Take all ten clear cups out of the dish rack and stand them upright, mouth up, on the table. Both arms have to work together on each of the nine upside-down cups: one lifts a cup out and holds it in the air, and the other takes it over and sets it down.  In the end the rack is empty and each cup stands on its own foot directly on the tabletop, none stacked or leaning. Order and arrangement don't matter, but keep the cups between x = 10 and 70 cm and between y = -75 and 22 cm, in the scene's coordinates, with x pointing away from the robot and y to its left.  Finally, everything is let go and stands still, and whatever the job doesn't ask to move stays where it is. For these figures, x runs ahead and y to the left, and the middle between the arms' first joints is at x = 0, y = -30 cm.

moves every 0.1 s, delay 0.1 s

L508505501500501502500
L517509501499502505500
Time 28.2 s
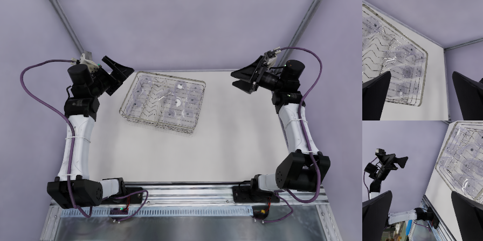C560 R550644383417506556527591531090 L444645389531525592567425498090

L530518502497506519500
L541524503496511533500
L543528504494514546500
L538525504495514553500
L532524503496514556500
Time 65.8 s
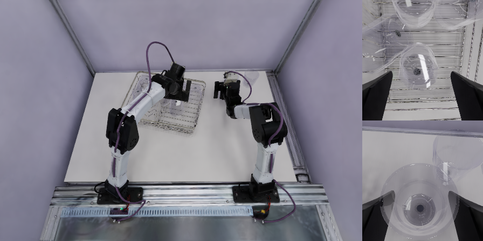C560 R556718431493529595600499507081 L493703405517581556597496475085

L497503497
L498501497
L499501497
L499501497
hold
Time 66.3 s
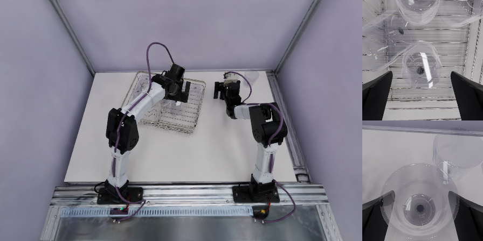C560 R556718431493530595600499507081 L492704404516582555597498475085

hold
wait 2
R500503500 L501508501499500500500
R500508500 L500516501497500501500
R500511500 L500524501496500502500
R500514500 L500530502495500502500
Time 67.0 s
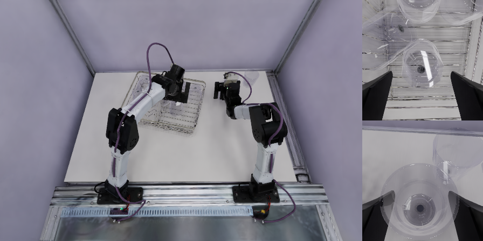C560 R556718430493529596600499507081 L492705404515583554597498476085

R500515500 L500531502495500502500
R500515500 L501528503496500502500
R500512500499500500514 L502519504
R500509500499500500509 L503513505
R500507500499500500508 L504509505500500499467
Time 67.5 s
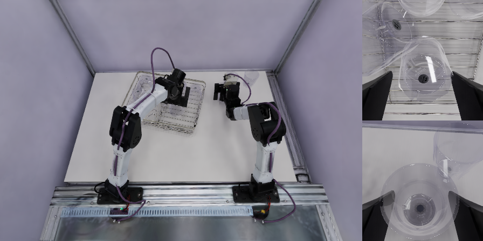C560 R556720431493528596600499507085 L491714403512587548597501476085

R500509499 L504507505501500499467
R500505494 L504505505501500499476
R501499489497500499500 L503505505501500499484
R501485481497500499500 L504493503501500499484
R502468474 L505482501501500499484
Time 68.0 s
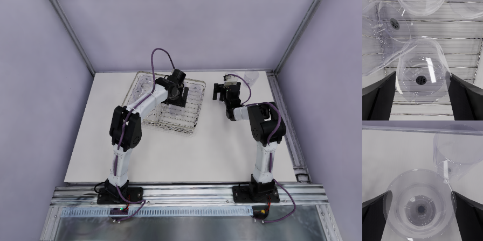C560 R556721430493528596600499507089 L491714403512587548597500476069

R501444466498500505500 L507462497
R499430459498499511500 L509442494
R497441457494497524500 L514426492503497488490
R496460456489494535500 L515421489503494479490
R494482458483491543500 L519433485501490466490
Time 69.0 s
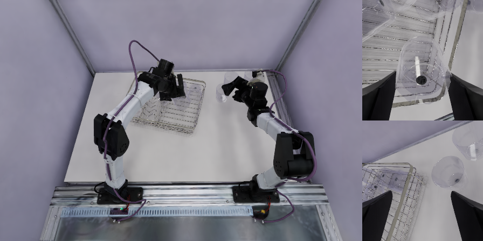C560 R558689406468524591577563510089 L495690397539576552590457496069

R484469460487488554500 L561438512512486436490
R485464461488488554500 L561434513513486435490
R484457459490489551500 L563428513515486434490
R483449458492489547500 L565421511517486433490
R480451471495492534500 L561419510518488441490
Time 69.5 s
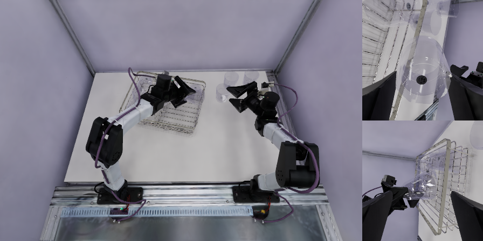C560 R555681393448511585524597502089 L511691399560545566551415513069

R478457485497494522500 L555425512517489449490
R480474500498496511500 L541441512513492463490
R483488508497497506500 L528454509510495474490
R492491510 L515457506509497482490
R498494511 L510454504509498485490
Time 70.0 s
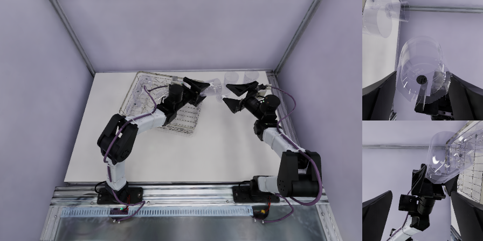C560 R548670387441500580500600500089 L528684401563516576514401509069

R500496508 L508453503510499487490
R500495507 L509455501510500488490
R500495506 L509457500509501489490
R500495506 L509459499509502490490
R499496505 L509463498508502491490
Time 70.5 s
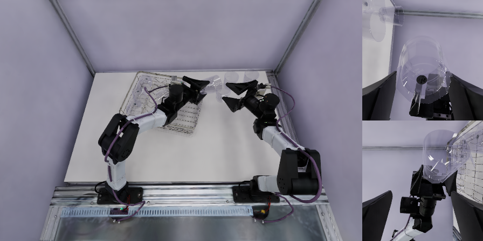C560 R548669389441500581499600499089 L528680403562511578508401507069

R499499503 L506473498507502494490
R499503502 L503486498504501496490
R500504501 L500495499
R501504500
R500502500 L499503499
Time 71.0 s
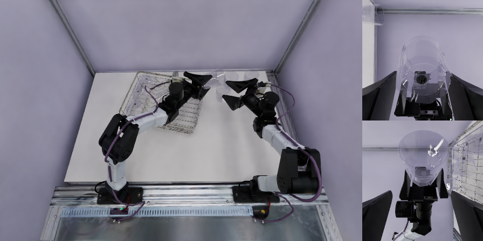C560 R548668390442500581499600500089 L530671403563500578500400500069

L499504500
L499504500
L499504500
L499504500
L499504500
L499504500
L499504500
R493499513501500498500 L499504500
R485498527 L499504500
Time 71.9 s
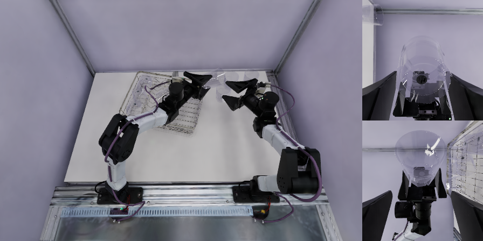C560 R548668390442501581499600499089 L530671403563500578500400500069

R478499539 L499504500
R475503544 L499504500
R480504537 L500504500
R483501531501502499500 L500504499
R490500520502502499500 L500503499
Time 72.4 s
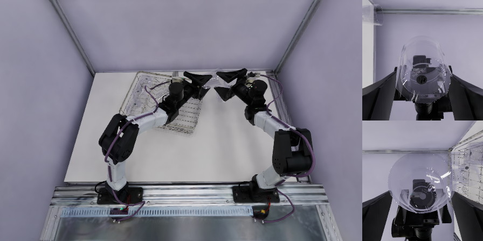C560 R539668404440502580500600498089 L530671403563500578500400500069

R494499514502502499500 L499503500
R497501508501502499472 L500503500
R499500505501501499472 L500502499
R499498503502501499478 L501503499
R499497503502501499480 L500503499
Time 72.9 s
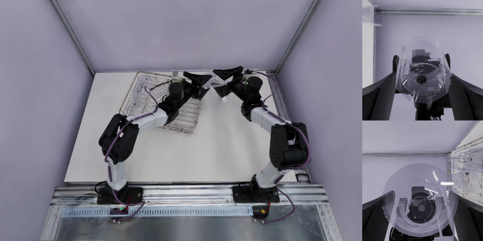C560 R537669408441502581501600498081 L530671403563500578500400500069

R500497502502501499480 L500503499
R500497502502501499481 L500503499
R500497502 L500503499499501502521
R500497502 L500503499499501502521
R508497505 L492503496499501502519
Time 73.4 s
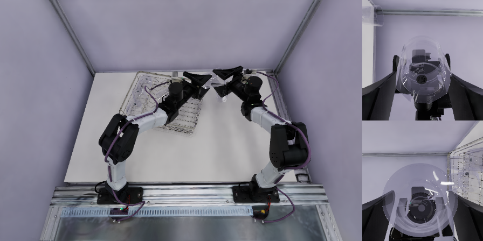C560 R537669408441503581502600498081 L530671403563500578500400501079

R516497506 L484501493
R534504512502501493490 L471503491502502511500
R549509518504502487490 L459500492504504520500
R558514521506504473490 L459501498507507533500
R554523519506504462490 L464505501509509543500
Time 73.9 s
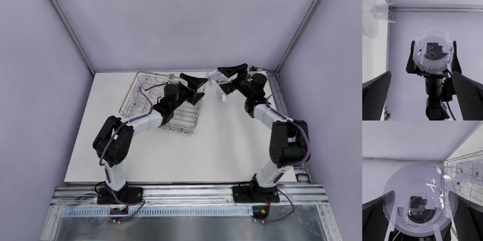C560 R546670414446505584511599501081 L522676400564510576512401503089

R545531515505503453490 L476513501508512551500
R543536513505504449490 L483516502508514555500
R545542514504506447490 L482519503507514557500
R551546515503508446490 L479529505505513559500
R553547516504509446490 L477543507503512561500
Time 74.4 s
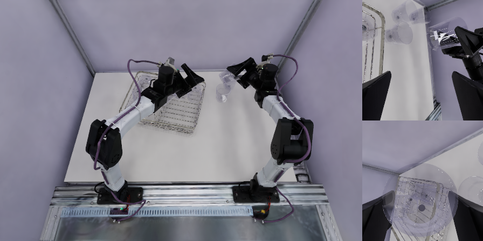C560 R561677422460521589561579509081 L515672402562534571560421486089

R553545516505510445490 L474551507501510564500
R552546516507510445490 L473549504502510564500
R551547516508510445490 L472541503503510564500
R545557513507508455490 L469535504504510563500
R538568510506506464490 L466530506505510563500
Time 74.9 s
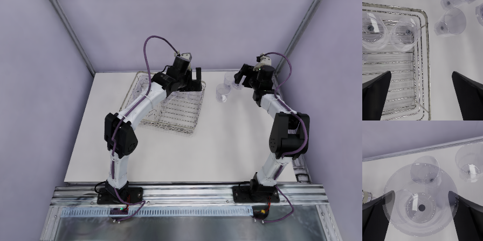C560 R578693429488532594597525504081 L511683406538564567593475472089

R524563505504503478490 L464529507506509564500
R514550502505502487490 L462527507506509564500
R507525501506500494490 L461525509506509564500
R504508501508500498490 L460522512507508563500
R501499501507500500490 L458521515506506553500
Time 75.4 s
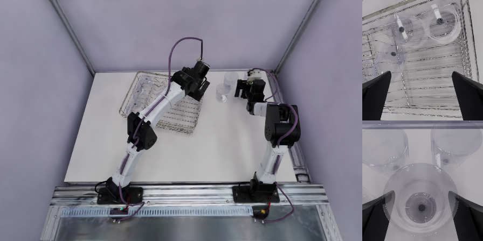C560 R586717431500534594600500500081 L506694409501572569582539458089

R501500498505500501490 L458520518506504542500
R500503495 L465514518505501527500
R499506494 L475507518506500516500
R499508493 L483487518509498506500
R499508493 L487482515509497502500
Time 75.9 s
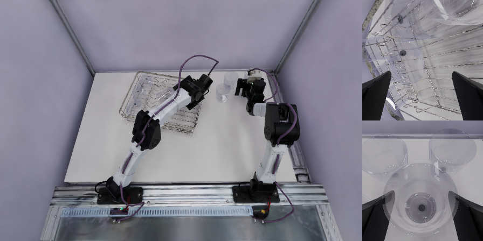C560 R586715433501529596600499500081 L497707411479569569555567450089

R499507494 L489480510508497502500
R499503497 L491479507507497501500
L491479506507497501500
L491479505507496501500
L492481504506497501500
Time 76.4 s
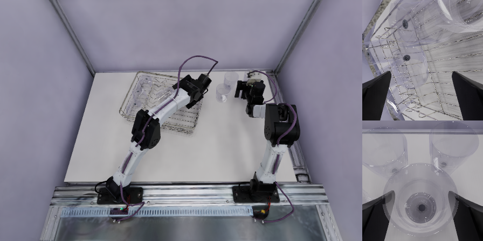C560 R586717431501529596600499500081 L496707414478567571554569452089

L493484504505497500500
L496491503503498500500
L498498501
L500503500
L502504499
